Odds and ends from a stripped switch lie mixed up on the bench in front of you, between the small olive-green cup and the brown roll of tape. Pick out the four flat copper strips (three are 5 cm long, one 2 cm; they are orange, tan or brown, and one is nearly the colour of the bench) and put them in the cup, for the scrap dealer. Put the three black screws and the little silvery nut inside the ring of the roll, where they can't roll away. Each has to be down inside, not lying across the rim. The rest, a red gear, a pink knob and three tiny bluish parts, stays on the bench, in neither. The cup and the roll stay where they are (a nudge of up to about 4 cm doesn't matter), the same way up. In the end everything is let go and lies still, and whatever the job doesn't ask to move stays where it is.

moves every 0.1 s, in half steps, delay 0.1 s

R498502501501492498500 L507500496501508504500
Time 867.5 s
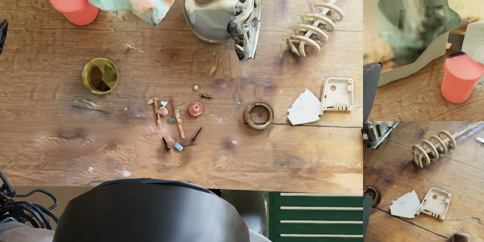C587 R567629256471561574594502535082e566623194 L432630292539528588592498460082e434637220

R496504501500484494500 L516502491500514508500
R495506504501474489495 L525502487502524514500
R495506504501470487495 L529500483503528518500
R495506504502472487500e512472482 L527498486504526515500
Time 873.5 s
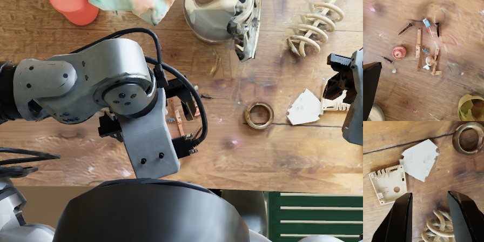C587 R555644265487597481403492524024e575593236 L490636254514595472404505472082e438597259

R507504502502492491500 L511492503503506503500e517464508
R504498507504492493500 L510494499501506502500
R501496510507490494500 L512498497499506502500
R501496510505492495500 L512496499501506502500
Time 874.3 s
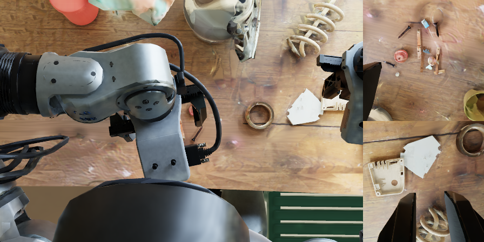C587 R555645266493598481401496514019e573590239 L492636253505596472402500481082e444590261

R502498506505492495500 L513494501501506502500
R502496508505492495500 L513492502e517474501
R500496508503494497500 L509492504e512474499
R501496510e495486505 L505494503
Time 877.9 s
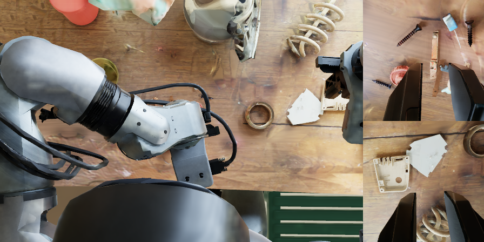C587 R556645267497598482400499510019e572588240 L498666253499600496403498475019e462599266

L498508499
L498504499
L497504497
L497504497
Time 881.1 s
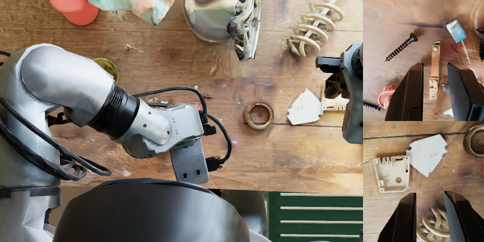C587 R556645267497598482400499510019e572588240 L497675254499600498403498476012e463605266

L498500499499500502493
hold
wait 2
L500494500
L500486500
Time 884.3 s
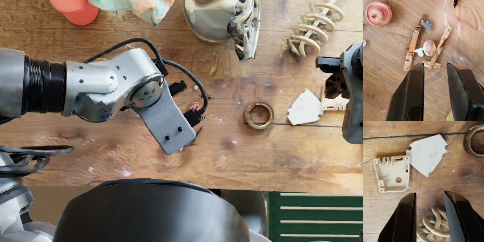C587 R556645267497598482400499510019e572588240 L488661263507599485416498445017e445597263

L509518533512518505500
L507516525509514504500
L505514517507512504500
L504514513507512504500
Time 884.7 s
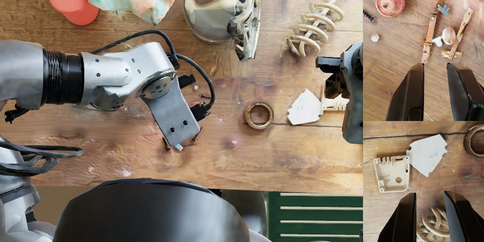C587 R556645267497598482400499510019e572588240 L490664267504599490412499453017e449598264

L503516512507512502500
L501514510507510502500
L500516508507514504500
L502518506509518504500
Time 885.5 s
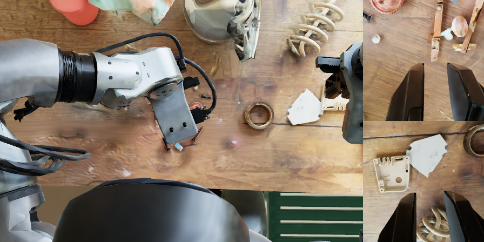C587 R556645267497598482400499510019e572588240 L491668270501600496407500465017e452599265

hold
hold
hold
hold
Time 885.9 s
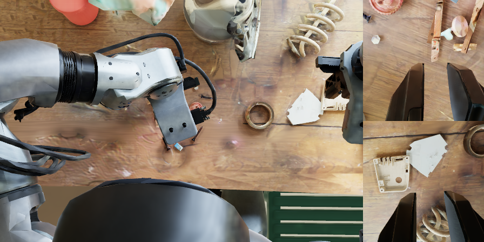C587 R556645267497598482400499510019e572588240 L491668270501600497406500465017e452599265

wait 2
L501506502
L501512504
L499516504
L499514504
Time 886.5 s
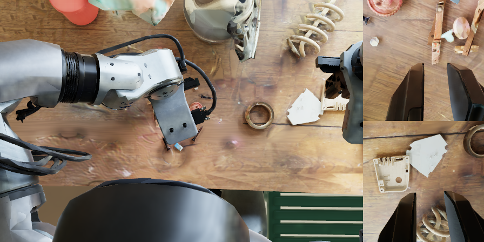C587 R556645267497598482400499510019e572588240 L491669270501600497406499465017e452600265

L499514502
L501514502
L500514500
L500514500
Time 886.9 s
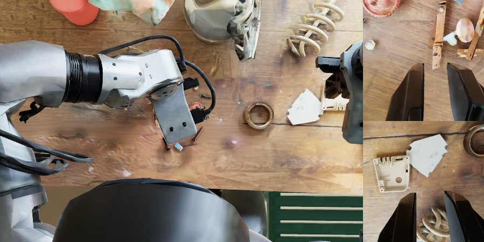C587 R556645267497598482400499510019e572588240 L491672270501600497406499465017e453602265

L500516500
L501514502
L501512502
L501512502
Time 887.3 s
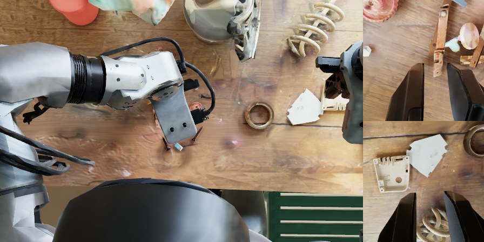C587 R556645267497598482400499510019e572588240 L491675270501600497406499465017e454604265

L500514500
L500500500
hold
hold
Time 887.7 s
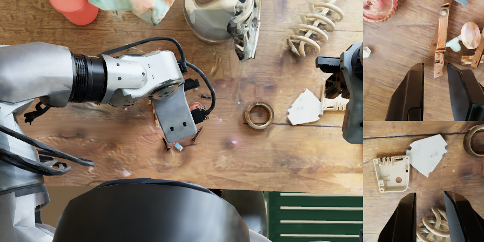C587 R556645267497598482400499510019e572588240 L491675270500600496406499466017e454604265

L500498500
hold
L500498500500500500483
L500498500500500500483
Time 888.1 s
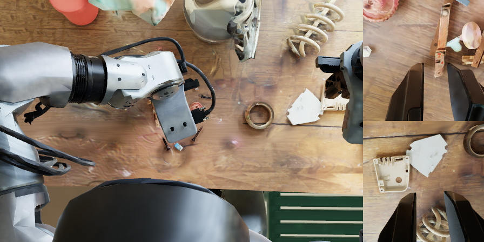C587 R556645267497598482400499510019e572588240 L491675271500600497406499466012e454604265

L500498500500500500493
hold
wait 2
L501492502
L500484500
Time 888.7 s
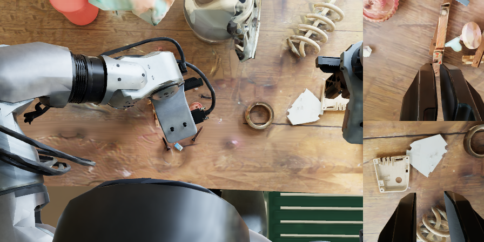C587 R556645267497598482400499510019e572588240 L491675271501600497406500466005e454603265

L500472500
L501462498
L482448503514502504496
L464440506528506511496
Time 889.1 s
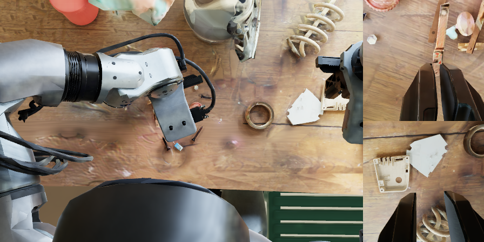C587 R556645267497598482400499510019e572588240 L491670271500600499406500466005e452600265

L444434508539510514496
L438436507542510515496
L457460504527506509496
L482486497512504505496
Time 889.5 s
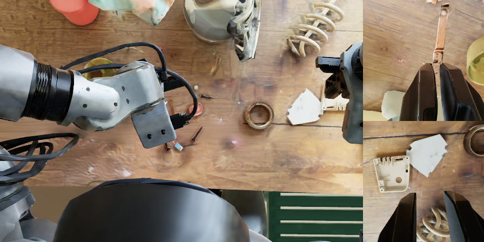C587 R556645267497598482400499510019e572588240 L482658273493598520405500470005e447591263

L495502497
Le494508500
hold
hold
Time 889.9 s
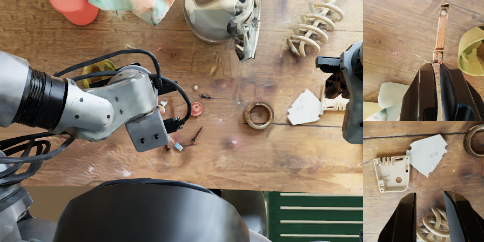C587 R556645267497598482400499510019e572588240 L480657273492597523404499470005e446590263

hold
hold
hold
L479502506507502502496
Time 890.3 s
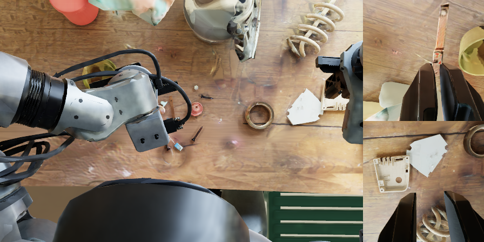C587 R556645267497598482400499510019e572588240 L480657273492597524404499471005e445590262

L456502515516502504496
L433502521521502507496
L428502525523504506496
L433504521521504508496
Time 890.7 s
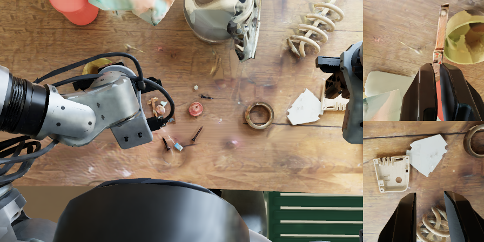C587 R556645267497598482400499510019e572588240 L473657276490594532404500471005e441590260

L442506517521506508496
L462506511521506508496e472520483
L472504510523504506496e475532486
L489514505516504504496
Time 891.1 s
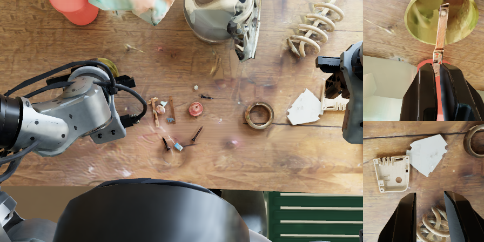C587 R556645267497598482400499510019e572588240 L463659278487589543404499473005e436590256

L500518508511504501496
L499530502
L496530501e498534499
L498528501e495534495
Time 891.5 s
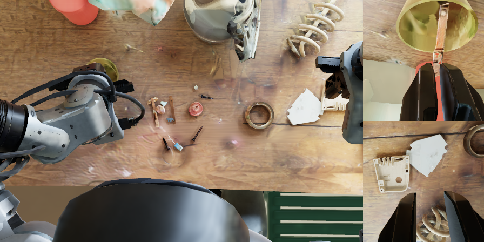C587 R556645267497598482400499510019e572588240 L463662279487587548403499475005e435596257

L501524504
L502518506
L501518502
L501510502502500499514
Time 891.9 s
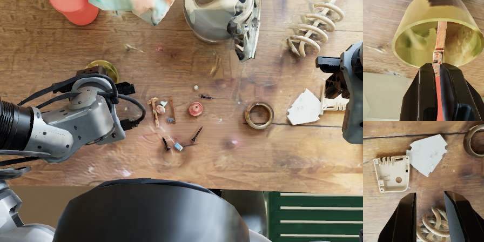C587 R556645267497598482400499510019e572588240 L463667279486587548403499475005e435600256

L500506500500500500512
L499502498500500500508
L499502496
L499502496
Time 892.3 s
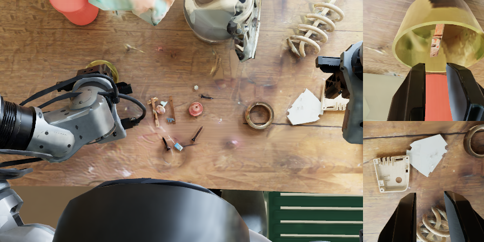C587 R556645267497598482400499510019e572588240 L463667279487586549403499475016e435601257

L499502496
L499492496
L499478496
L514464484482502495500
L530458466466502491500
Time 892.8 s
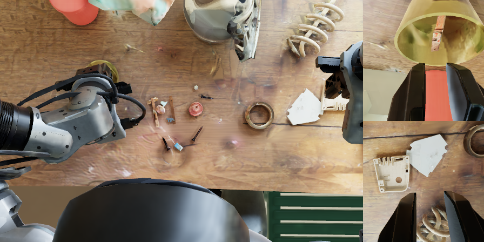C587 R556645267497598482400499510019e572588240 L463665279487586549403500475016e434599256

L546458449453504488500
L554460441449506488500
L535474457464504492500e499486496
L518488476482500495500e497500497
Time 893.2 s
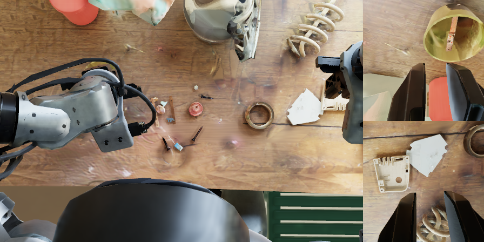C587 R556645267497598482400499510019e572588240 L470657273494596528402500478016e434592255

L505496495
L502496501
hold
hold
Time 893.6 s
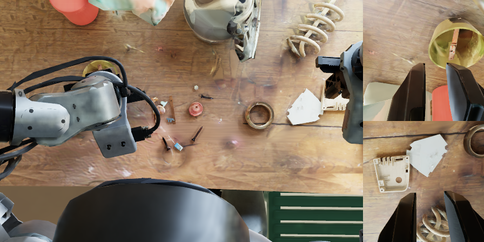C587 R556645267497598482400499510019e572588240 L471657271495597524402500478016e433592255

hold
hold
hold
L507506496496500501500e506504507
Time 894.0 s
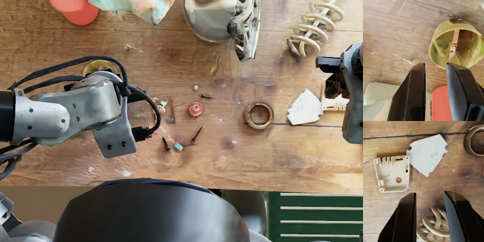C587 R556645267497598482400499510019e572588240 L471656271495597523403500478016e434592255

L526520482487502499500e522514519
L549536461478502496500e540528532
L565546444471502494500e552540537
L571548434467500493500e558546535
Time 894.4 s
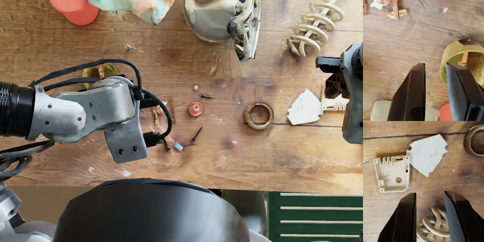C587 R556645267497598482400499510019e572588240 L477661266496599514402499480016e438595259

L563540436469498494500e555544526
L543524452478496496500e537530514
L521510477491496496500e516514506
L507502494
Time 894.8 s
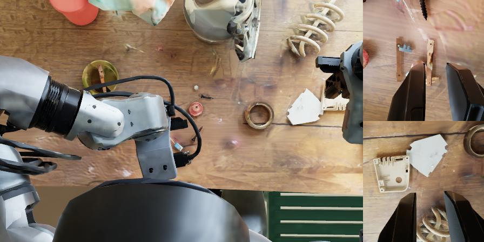C587 R556645267497598482400499510019e572588240 L486667257499600498402498480016e447602263

hold
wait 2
L501500496
L501500496
hold
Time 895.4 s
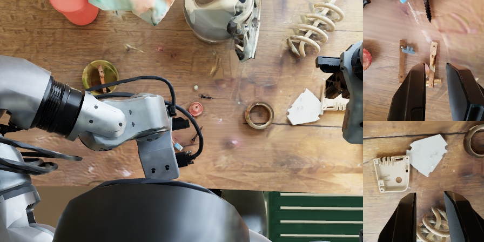C587 R556645267497598482400499510019e572588240 L487667256499600498402499479016e447602263

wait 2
L499506498
L499512498
L498516501
L499516504
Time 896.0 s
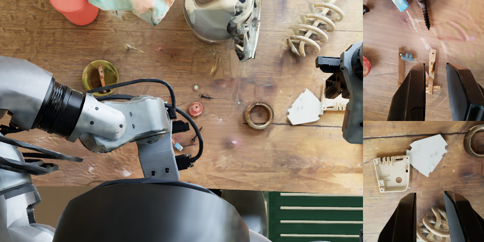C587 R556645267497598482400499510019e572588240 L487668255500600496402499479016e447603263

L500516508
L500516506
L498516507
L500516506
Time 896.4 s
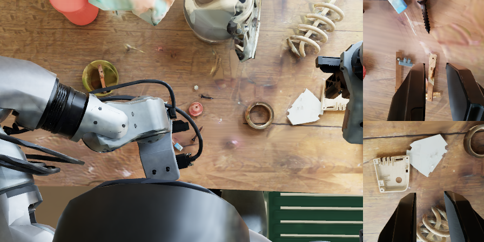C587 R556645267497598482400499510019e572588240 L487671255499600496402499478016e448605263

L500514506
L500514506
L500514506
L499514504
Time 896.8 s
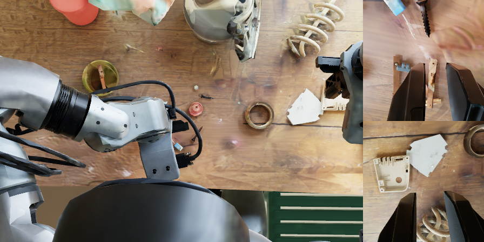C587 R556645267497598482400499510019e572588240 L487673255499600496402499478016e448606263

L499514504
L499514504
L500516506
L500500500
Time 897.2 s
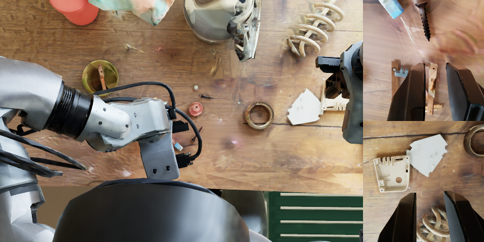C587 R556645267497598482400499510019e572588240 L487675255499600497402499479015e449607263

L500500500500500500500
L499498498
hold
L501500502500500500485
